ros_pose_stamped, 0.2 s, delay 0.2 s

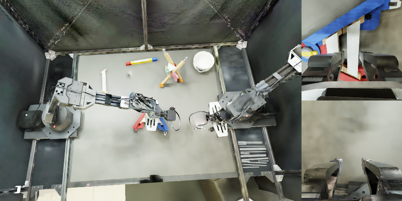R -94 -275 126, -2 17 -99, 100 9 0, 33. L -29 -3 28, 0 0 -100, -99 11 0, 24. Camera -283 1 1022, 34 -1 -94, -5 -100 -1
right_pose: {position: {x: -0.0942, y: -0.2750, z: 0.1259}, orientation: {x: -0.672, y: -0.735, z: -0.057, w: 0.064}}
right_gripper: {position: 0.0333}
left_pose: {position: {x: -0.0286, y: -0.0029, z: 0.0281}, orientation: {x: -0.666, y: 0.746, z: 0.002, w: 0.001}}
left_gripper: {position: 0.0240}

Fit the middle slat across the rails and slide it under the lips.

right_pose: {position: {x: -0.0944, y: -0.2747, z: 0.1261}, orientation: {x: -0.672, y: -0.735, z: -0.057, w: 0.065}}
right_gripper: {position: 0.0341}
left_pose: {position: {x: -0.0274, y: -0.0048, z: 0.0604}, orientation: {x: -0.668, y: 0.744, z: -0.008, w: -0.007}}
left_gripper: {position: 0.0243}
